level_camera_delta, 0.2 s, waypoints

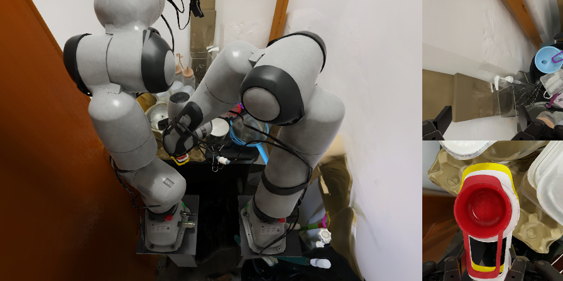R -155 835 555, -12 99 1, 84 9 54, 55. L -48 385 998, 30 80 52, 6 53 -85, 89. Camera 959, -1 80 60, 100 2 0

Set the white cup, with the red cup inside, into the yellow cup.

R494506503500500499459 L500500499500500501501
